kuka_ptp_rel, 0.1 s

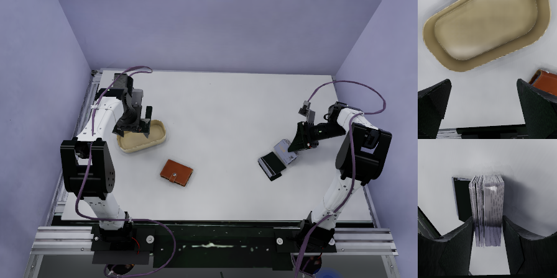R joints -18 118 82 -62 -46 -39, 339 -301 52, 14 72 -68, 37 -68 -64, 34. L joints 0 101 82 -55 2 2, 354 299 109, 28 -4 -96, -5 -100 3, 86. Camera -165 54 957, 51 -3 -86, 1 -100 4

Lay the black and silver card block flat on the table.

R: PTP_REL {A1 -0.19, A2 0.82, A3 0.14, A4 -0.24, A5 -0.60, A6 -0.52}
R: GRIP(0.0)
L: PTP_REL {A1 -2.09, A2 -0.62, A3 -0.92, A4 -0.67, A5 1.04, A6 5.60}
L: GRIP(86.1)
